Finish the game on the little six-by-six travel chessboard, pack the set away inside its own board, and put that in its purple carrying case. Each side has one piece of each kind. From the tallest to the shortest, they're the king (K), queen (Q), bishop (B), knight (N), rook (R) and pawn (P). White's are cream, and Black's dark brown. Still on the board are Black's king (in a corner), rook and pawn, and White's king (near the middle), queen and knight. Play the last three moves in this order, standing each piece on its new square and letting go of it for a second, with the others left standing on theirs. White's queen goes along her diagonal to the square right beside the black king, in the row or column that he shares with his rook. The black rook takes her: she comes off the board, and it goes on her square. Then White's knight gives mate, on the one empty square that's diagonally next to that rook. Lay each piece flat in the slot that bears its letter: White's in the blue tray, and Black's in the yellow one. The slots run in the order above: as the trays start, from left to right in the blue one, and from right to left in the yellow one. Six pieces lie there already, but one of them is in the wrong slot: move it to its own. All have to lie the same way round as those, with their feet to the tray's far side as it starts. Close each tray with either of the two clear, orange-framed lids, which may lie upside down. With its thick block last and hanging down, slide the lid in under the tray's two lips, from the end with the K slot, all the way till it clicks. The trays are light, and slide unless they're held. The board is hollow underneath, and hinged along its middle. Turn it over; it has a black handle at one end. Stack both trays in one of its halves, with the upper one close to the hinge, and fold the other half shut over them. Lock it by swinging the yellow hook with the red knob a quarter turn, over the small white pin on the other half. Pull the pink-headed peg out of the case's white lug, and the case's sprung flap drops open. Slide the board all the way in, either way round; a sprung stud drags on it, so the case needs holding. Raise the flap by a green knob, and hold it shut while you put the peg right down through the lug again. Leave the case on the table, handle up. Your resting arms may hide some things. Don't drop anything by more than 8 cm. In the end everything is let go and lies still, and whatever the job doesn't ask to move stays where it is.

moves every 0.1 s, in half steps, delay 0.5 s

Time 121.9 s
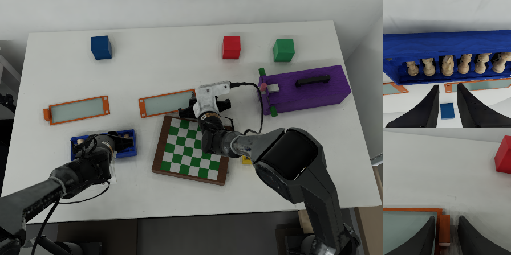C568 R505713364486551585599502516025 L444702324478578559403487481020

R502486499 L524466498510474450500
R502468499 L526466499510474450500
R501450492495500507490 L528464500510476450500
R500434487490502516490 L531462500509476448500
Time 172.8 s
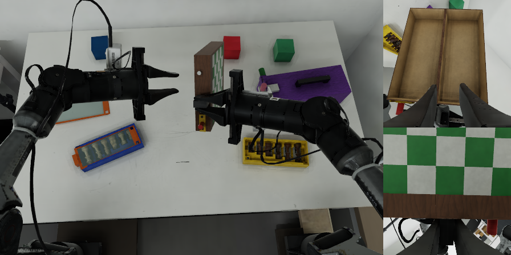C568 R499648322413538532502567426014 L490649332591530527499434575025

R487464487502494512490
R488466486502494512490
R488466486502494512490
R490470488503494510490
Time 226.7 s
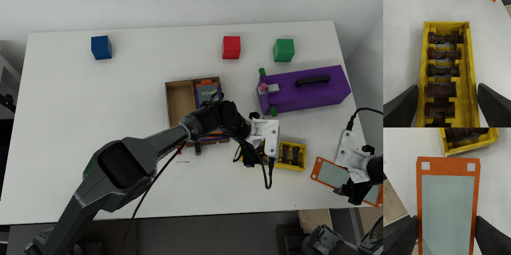C568 R592706295483598510546499589063 L548707318555581481476494403069

L492504496499514498490
L496506495497510497490
L498506494496506498490
L495506494496504498490
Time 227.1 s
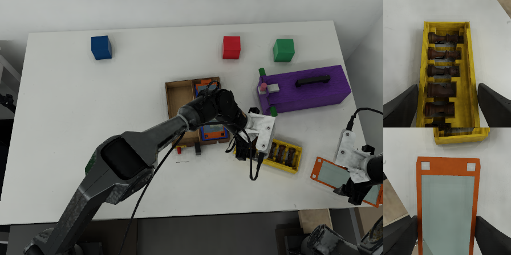C568 R592706295483598510546499589063 L545707320551582474462494408069

L495506494
L496506493
L496506493494502499490
L496506493494502499490
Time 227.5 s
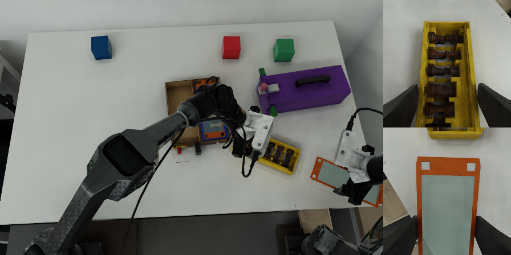C568 R592706295483598510546499589063 L545707320550582471456496410069

L496504493
L496504493
L496502493
L498502494
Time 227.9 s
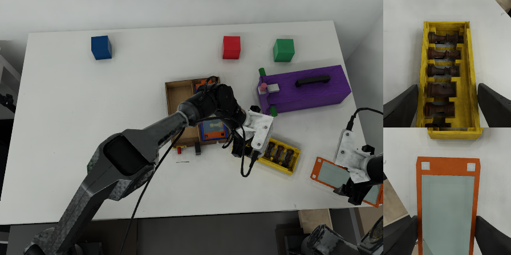C568 R592706295483598510546499589063 L545707320550582471455496411069

L498502494
L499502496
L499502496
L499502496
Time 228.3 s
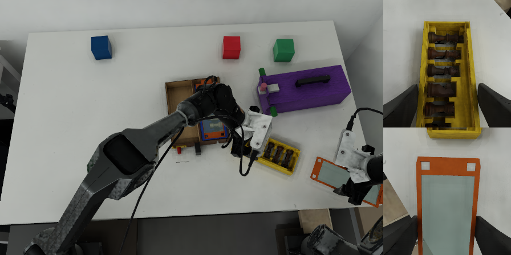C568 R592706295483598510546499589063 L544708320551581470455495411069

L499502496
hold
R484508508497502497490
R472514516496502493490
R474512516496502493490
R480512517498502491490
R483510517499500493490
R483512517499500493490
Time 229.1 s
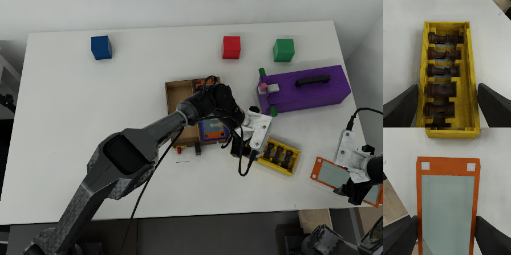C568 R592706295482598510546499589063 L544708320551581470454495411069

R489508515501500494490
R492508512501500494490
R492506512
R492506512
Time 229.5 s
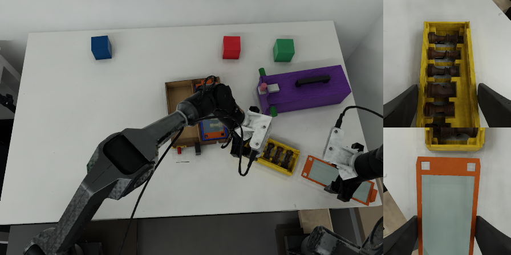C568 R587708296484598507547501588063 L544708320551581469454495411069

R492506515
R492506515503500495490
R496504511503500495490
R502502509505500496490
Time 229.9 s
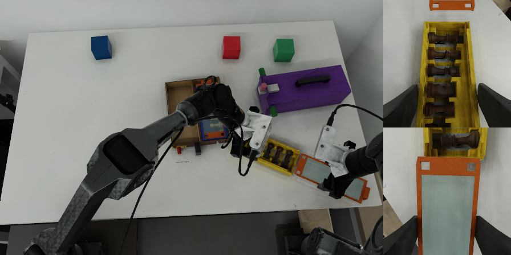C568 R584709298485599506547502588063 L544708320551581469454495411069

R504500507
R505500509505498496490
R505500509505498496490
R505500509505498496490
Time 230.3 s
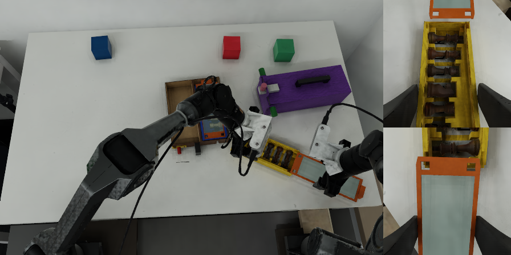C568 R582710299485599505547502588063 L544708320551581469455495411069

R505500506
R504498505
R501500502
hold
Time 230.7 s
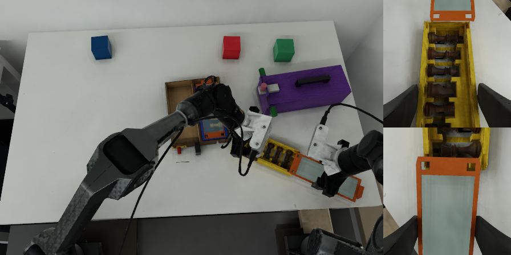C568 R581710299485599505547502588063 L544708320551581469455495411069

hold
hold
hold
R504504502
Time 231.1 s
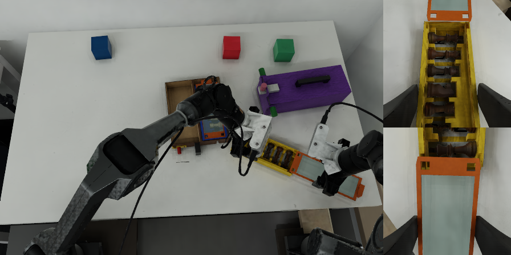C568 R582710300486599507548500588063 L544708320551581469455495411069

R505510503502498499490
R507512505
R504516502
R501518502
R500514500
R500508500
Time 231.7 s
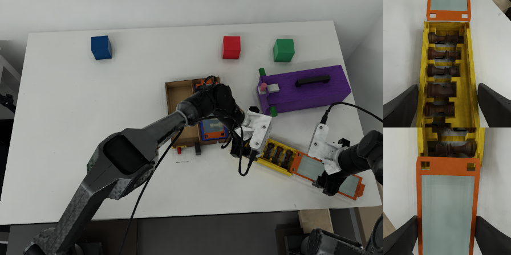C568 R582711300487599507547500588063 L544708320551581469455495411069

R498504501
hold
hold
R493502504
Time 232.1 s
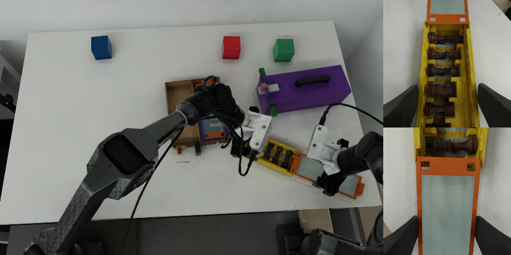C568 R583713300488599508545499589063 L544708320551581469455495411069

R487502506
R484500508
R484500508
R482500510
R482500510
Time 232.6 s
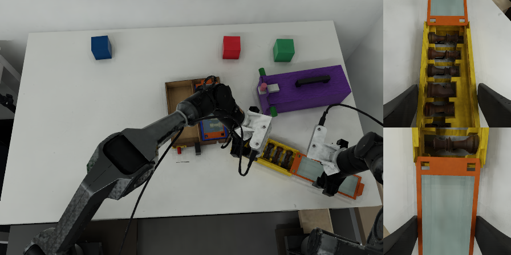C568 R583713300488599508545499589063 L544708320551581469455495411069

R481498511
R481498511
R481498511
R483498511
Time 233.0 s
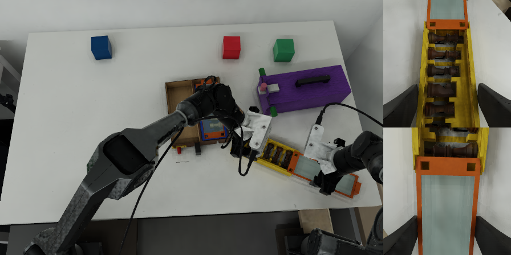C568 R581714301488599508545499589063 L544708320550581469454494411069

R483498511
R482498513
R485498510
R491498508
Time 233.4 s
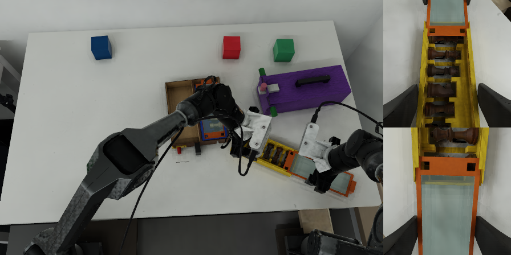C568 R578714302488599507545499589063 L544708320550581469454494411069

R495496507
R498496507
R499498506
R498498504
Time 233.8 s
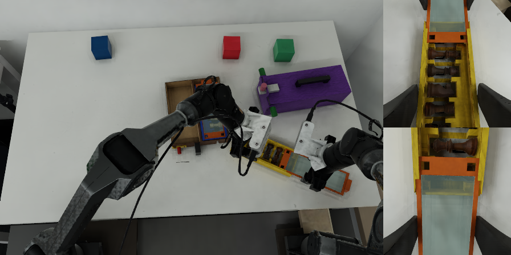C568 R575714303488599507545499589063 L544708320550581469454494411069

R500498503
hold
hold
hold
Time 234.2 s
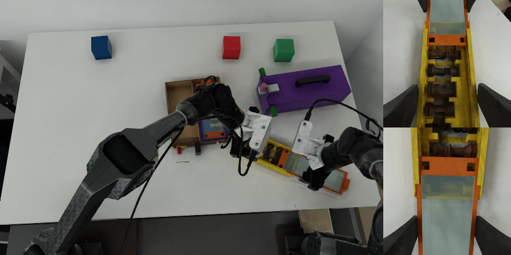C568 R575714304488599507546499589063 L544708320550581469454494411069

R500498503500500500514
R498498501500500500511
R500498503500500500509
hold
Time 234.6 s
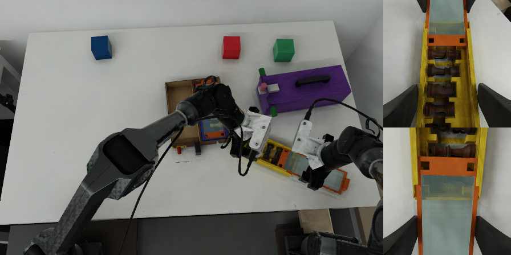C568 R575714304488599507546499589063 L544708320550581469454494411069

R499500496
R499502496
R509484492500500500500
R519468489501504502500
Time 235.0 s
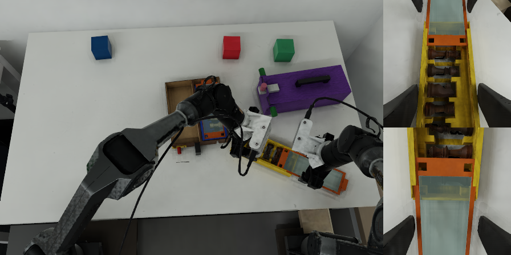C568 R575713305488599508546499589074 L544708320550581469454494411069

R545470479501508502500
R567480471503512500500
R578492466504514502500
R580496462503514503460
R579500458501516504460
